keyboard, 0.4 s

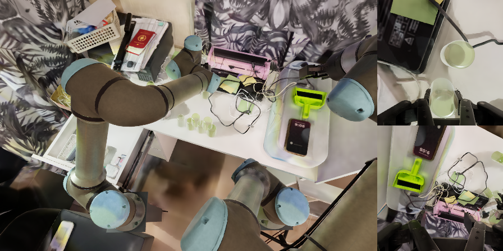R 388 506 418, 0 88 47, -100 2 -3, 67. L 6 892 662, 0 100 0, 1 0 -100, 41. Camera 937, -2 90 44, 100 2 0

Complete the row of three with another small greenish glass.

R> x1 L> a12 r46 s55 e5 x40
